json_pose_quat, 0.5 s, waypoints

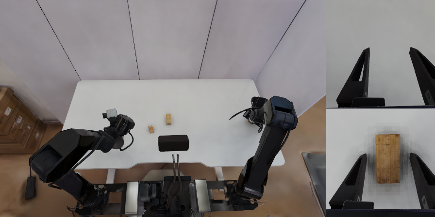R 384 -514 17, 41 -41 -81, -72 -70 0, 58. L 298 232 143, 74 19 -65, 24 -97 -1, 53. Camera -133 28 919, 56 -2 -83, -3 -100 0
{"right": {"position": [0.384, -0.514, 0.017], "rotation": [0.118, 0.878, -0.370, 0.281], "gripper": 0.058}, "left": {"position": [0.298, 0.232, 0.143], "rotation": [0.055, -0.901, -0.110, -0.416], "gripper": 0.053}}

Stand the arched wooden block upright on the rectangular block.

{"right": {"position": [0.383, -0.489, 0.045], "rotation": [0.112, 0.885, -0.356, 0.278]}}
